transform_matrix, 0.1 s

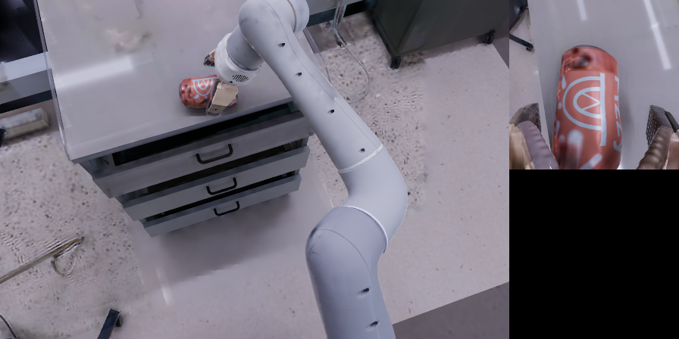R 744 -96 38, 23 45 -86, 95 -28 11, 102. Camera 244 3 829, 34 -14 -93, -38 -93 0
matrix: 0.191 0.954 0.231 0.744 0.847 -0.279 0.452 -0.096 0.495 0.109 -0.862 0.038; gripper: 0.102

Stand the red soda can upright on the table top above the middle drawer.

matrix: 0.189 0.957 0.220 0.744 0.848 -0.272 0.455 -0.091 0.495 0.101 -0.863 0.029; gripper: 0.088
